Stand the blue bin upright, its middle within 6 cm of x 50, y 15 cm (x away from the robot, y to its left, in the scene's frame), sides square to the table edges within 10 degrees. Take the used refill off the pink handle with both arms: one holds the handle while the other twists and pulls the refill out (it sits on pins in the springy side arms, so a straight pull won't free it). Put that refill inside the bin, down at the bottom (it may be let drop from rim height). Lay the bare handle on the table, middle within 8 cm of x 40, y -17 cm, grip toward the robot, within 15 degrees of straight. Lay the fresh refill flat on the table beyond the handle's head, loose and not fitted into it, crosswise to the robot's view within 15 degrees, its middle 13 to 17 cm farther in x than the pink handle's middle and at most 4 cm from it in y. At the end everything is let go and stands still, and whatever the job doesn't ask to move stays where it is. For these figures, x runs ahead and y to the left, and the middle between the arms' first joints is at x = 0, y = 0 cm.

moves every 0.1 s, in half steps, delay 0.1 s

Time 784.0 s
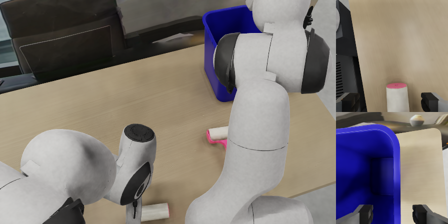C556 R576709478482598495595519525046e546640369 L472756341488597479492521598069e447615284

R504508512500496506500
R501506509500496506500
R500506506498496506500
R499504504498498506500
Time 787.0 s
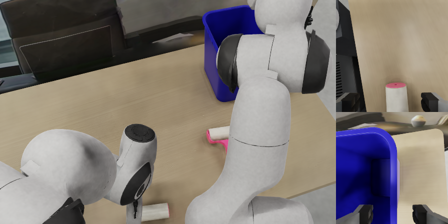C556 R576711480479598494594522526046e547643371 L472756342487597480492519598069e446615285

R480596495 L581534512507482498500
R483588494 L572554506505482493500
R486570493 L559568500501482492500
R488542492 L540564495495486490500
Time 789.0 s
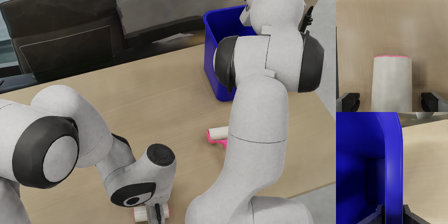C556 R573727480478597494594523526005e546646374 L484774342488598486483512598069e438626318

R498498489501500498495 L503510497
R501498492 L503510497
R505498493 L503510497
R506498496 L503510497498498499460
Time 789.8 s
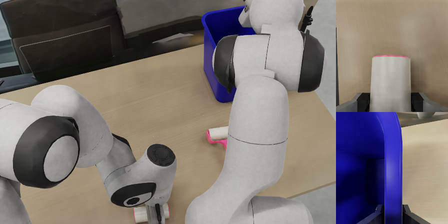C556 R572727479478597494594523526005e546645373 L484774342488598486482512598042e438626318

R505498498 L503508499498498499460
R505498498 L503508499
R503498497 L503508499
R503498499 L503508499
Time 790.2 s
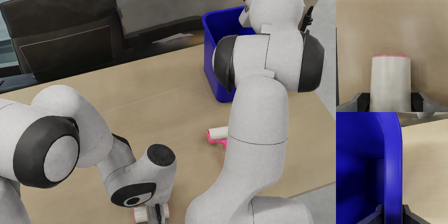C556 R572727479478597494594522526005e546645373 L484774342488598486482512598042e438626318

L503508499
L503508499
L503508499
L503508499
L503508499
R500466500 L501478498
R500436500 L501448498
R484424490 L487422500
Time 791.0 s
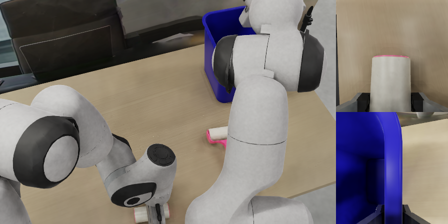C556 R573726479479598495594522526005e545644372 L485774342489598485481513597042e438626316

R468420482 L461404501502500501490
R459430477 L439404498507502505490
R446454466 L411412494510502508490
R436476458494504498494 L391422489511504512490
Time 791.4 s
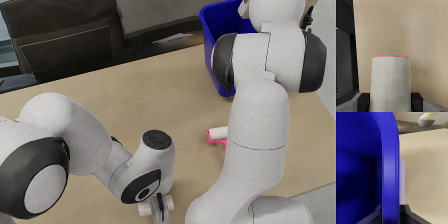C556 R569716478479598497594521528006e544640369 L486762343496598481479517596042e439620303

R443490458494504498494 L395436490512504513490
R440494460496504499494 L395436492515504512490
R438494459496506499494 L401432492514502509490
R447492464499506497494 L414440491511502506490
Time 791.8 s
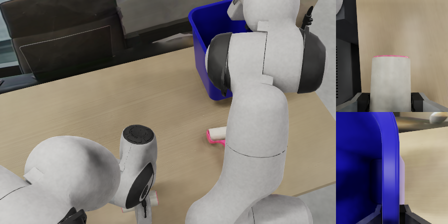C556 R560715473478597494593522529006e541635364 L475754343494599485478514596042e448615279

R443492463499506497494 L416436491509500503490
R439490462 L415434489508500501490
R446490466 L424440488506500500490
R440488466 L422438485507500498490
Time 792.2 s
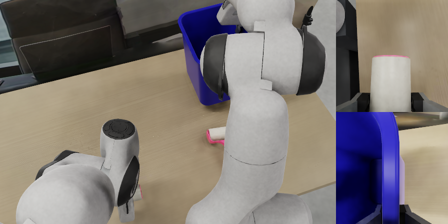C556 R552715468478597494593522529006e538631359 L464745344493599488476510597042e451616263

R436488465 L421436483507500498490
R443488469 L430444482507500498490
R439488468 L428442481507500498490
R437488467 L424440480507500498490e532550392
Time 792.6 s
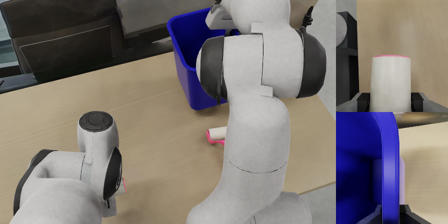C556 R543715464478597493593523529006e536627355 L454737344494599490474508596042e452619251

R445488470 L431446480505500498490e533548408
R441488468501504498494 L424444481507500498490
R437486467 L419440482507500498490
R446486472 L426448482
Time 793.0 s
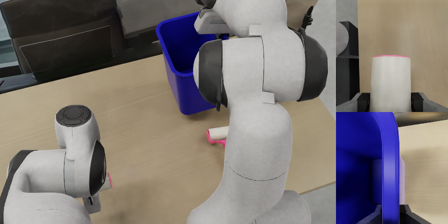C556 R534716459478597493593523529006e535624350 L446729344496600492473506596042e454623242

R442486471 L421446483505500498490
R439486470501504496494 L419444482
R445486474501506496494 L430450482504500499490
R440486472501506496494 L429446483505500498490
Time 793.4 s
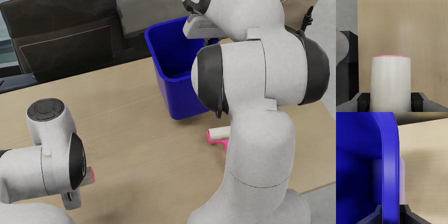C556 R526716454478597493593523530006e534622346 L436722344497600495471504596042e457627236

R438486472501506496494 L429440485
R445486476501506496494 L434444487503502497490e542528483
R441484475 L432442489503500497490e543524492
R439484474 L430440488
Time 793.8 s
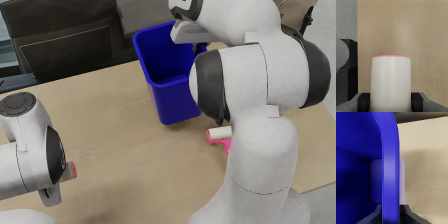C556 R517716449479597493593523530006e532621342 L426714343499600497469502595042e459629234

R447484477 L439446487503502499490
R437484473 L443448488503502497490
R430484469503504499494 L445450487
R421484466 L462464487
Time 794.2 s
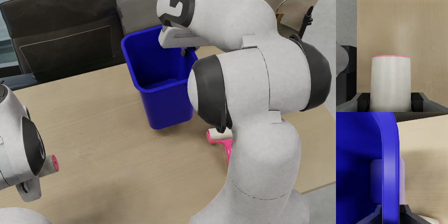C556 R508716445479597493593523530006e532619339 L417707343499600500467500594042e462630235

R414484461 L477476488
R412484460503506497494 L491488488
R412484460501506496494 L498494489
R414484461501506496494 L498496487
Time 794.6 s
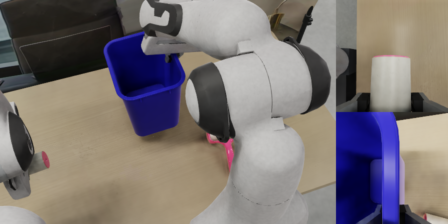C556 R496716438479597492592523531006e530618335 L413704343500600500467499594042e463630236

R415484464503506499494 L498496487
R417484466503506499494 L498496489
R417484466503506499494 L497496490
R415484465503506499494 L497496490
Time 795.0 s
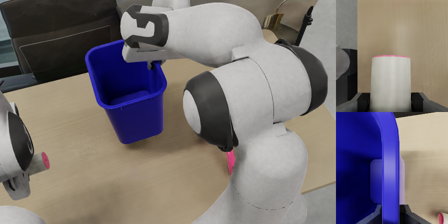C556 R483716431479597492592522531006e529617332 L413704343500600500468500595042e463630236

R413484465503506499494 L498496493
R411484464503506499494 L498496493
R411484464503506499494 L500498494
R410484466503506499494 L500498494e519510500
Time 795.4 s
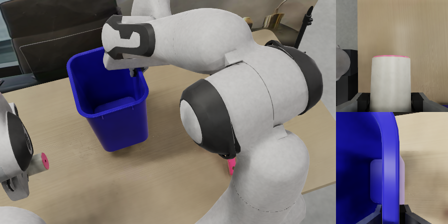C556 R470716424479597492592522532006e527617330 L413704342500600499468501595042e464630236

R410482466503506499494 L500498494e519508500
R410484468503506499494 L499498496
R410484468503506499494 L501498496
R409484470503506499494 L503498497
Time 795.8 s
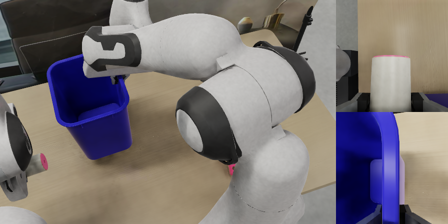C556 R458716417479597492592522533006e525617328 L412703342500600499468501595042e464630236

R408486472503506499494 L505498498
R406486473503506499494 L505498498
R403488474503506499494 L505498498
R400494477503506499494 L505498498
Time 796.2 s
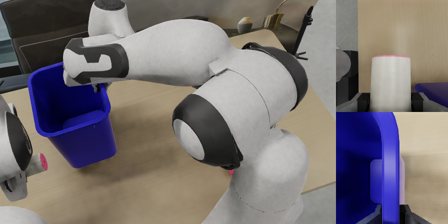C556 R446715409480598492592522533006e523617327 L412703342500600499469501595042e465630236

R400498482502506501494 L504500499
R420498497502506501494
R436516507500506500494
R450526516500508500494
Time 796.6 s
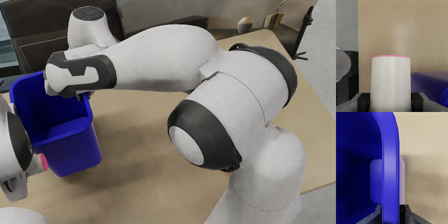C556 R436716402480598492592522534006e521617327 L413703342499600499469501595042e466631236

R455534518500508500494
R459524519500506500494
R464522519500506500494
R468516518500506500494
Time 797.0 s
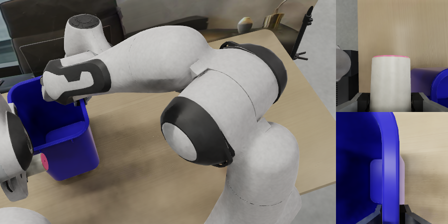C556 R433721402480598492592521533006e518619330 L413703342500600499469501595042e466631236

R469514521502506501494
R472514520502506501494 Le511504504
R472514520502506501494 Le511504504
R472508518502506501494
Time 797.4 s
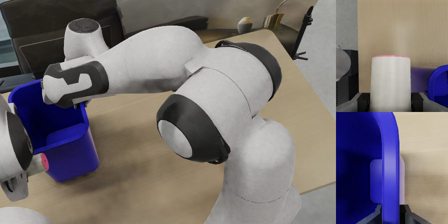C556 R433725402480598492592521533006e517619331 L413703342500600499469501595042e466631236

R475508517
R476510515
R476512515
R476510513
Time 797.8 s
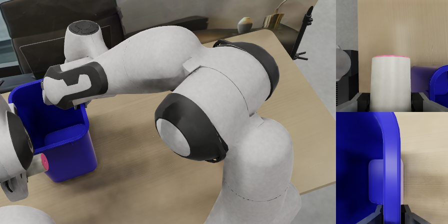C556 R432726403480598493592521533005e516620332 L413703342500600499469501595042e467631237

R476508513
R477504511
R477502511
R477500511
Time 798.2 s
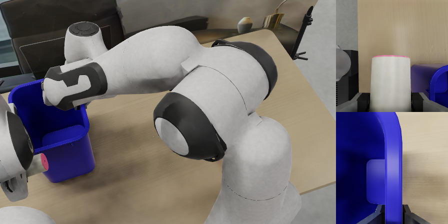C556 R432727403480598493592521533005e515620333 L413703342500600499469501595042e467631237

R477500511
R479500512
R479500512
R479500512
R479500512
R478500513
R479500512
R483500513
R486498514
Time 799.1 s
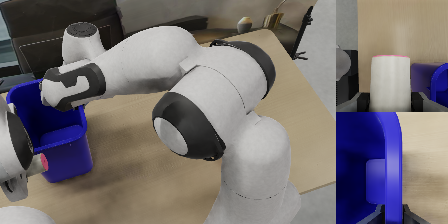C556 R431727402480598494592521532005e515620333 L413703342500600499469501595042e467631237

R489498513
R489498513
R489498513
R489498513
R489498513
R489498513
R492498512
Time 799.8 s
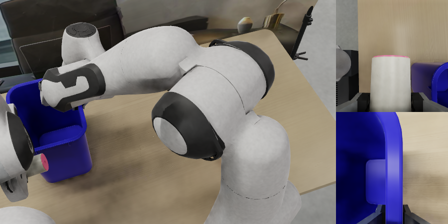C556 R430727403480598494592521532005e515621333 L413703342500600499469501595042e467631237

R495498509
R500498506
R501498503
hold
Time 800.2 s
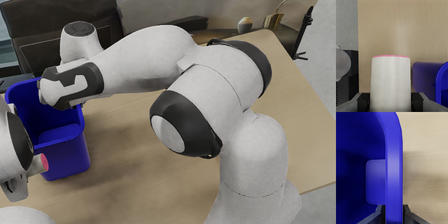C556 R429727404480598494593521531005e514621334 L413703342500600499469501595042e467631237

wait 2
R504498501498500499530
R504498501498500499530
R502498501498500499526
R503500497498500499505
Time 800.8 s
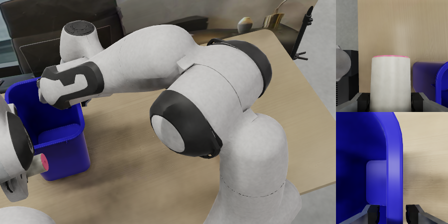C556 R429727405479598494593522531033e514621334 L413703342500600499469501595042e467631237

R504502495
R506504496
R506504496
R506504496
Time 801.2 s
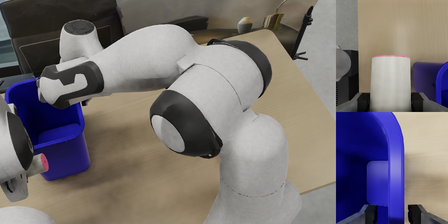C556 R429727405479598494593522531035e514621334 L413703342500600499469501595042e467631237

R506504496
R506504496
R506504496
R512474496
R517444500
R515442499
R523422500
R532414499
